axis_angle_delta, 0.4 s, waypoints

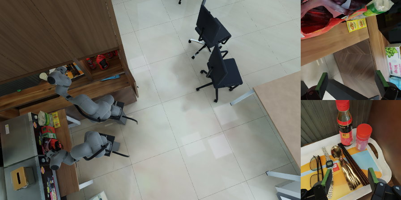R 374 -451 603, 21 -71 -67, -96 -29 0, 74. L 342 299 272, 47 -53 -70, 18 -73 66, 91. Camera -619 173 2121, 6 -29 -95, -98 -21 0

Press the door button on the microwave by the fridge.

right position: 0.0 0.0 0.0; gripper: 7.4
left position: -1.0 7.5 -5.9; rotation: -0.60 -0.24 0.76 31.8
